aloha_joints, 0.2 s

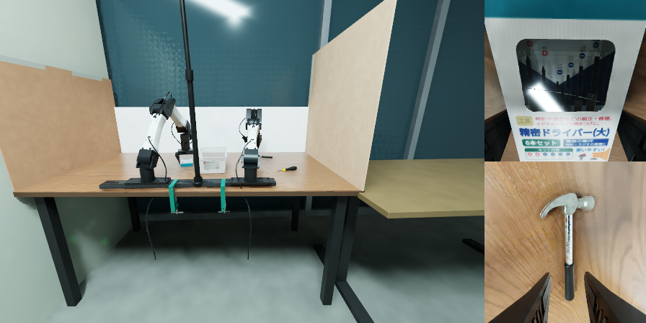R joints -6 147 139 -64 4 -78, 560 -331 80, 30 -11 -95, 89 -32 32, 32. L joints -14 124 85 -50 -1 -26, 397 166 18, 5 2 -100, 24 -97 0, 91. Camera -893 -193 369, 97 -2 -26, -2 -100 0
[-0.240, 2.156, 1.488, -0.864, -0.023, -0.456, 0.99, -0.106, 2.565, 2.423, -1.124, 0.078, -1.361, 0.34]

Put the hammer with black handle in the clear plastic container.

[-0.239, 2.106, 1.547, -0.921, -0.018, -0.455, 1.00, -0.106, 2.565, 2.423, -1.124, 0.078, -1.361, 0.34]
